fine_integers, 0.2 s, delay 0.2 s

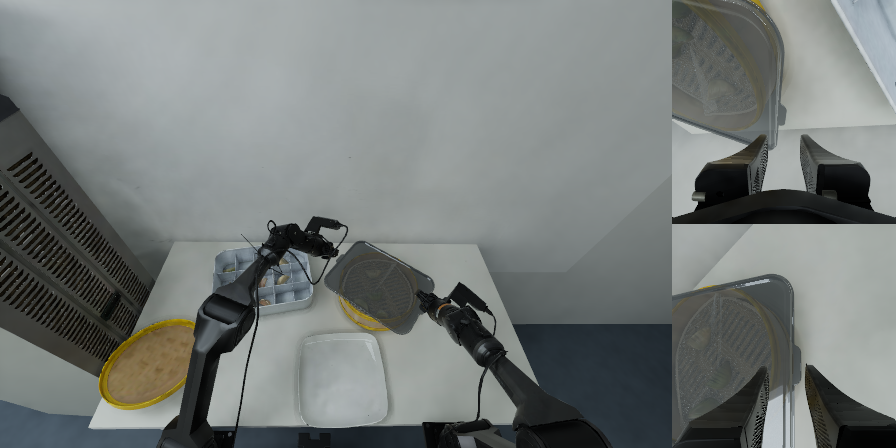R 312 -290 134, 60 -6 -80, -55 -75 -36, 27. L 505 -5 134, 33 -54 -77, 53 79 -32, 28. Camera -82 17 897, 68 -4 -73, -3 -100 3
31170,-29050,13444,-26402,10125,-9122,2745,50526,-501,13445,6154,25009,-6479,2774

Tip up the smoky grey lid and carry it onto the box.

31704,-29109,12534,-26660,10422,-8757,2710,51366,-2166,12526,6477,24820,-6916,2760
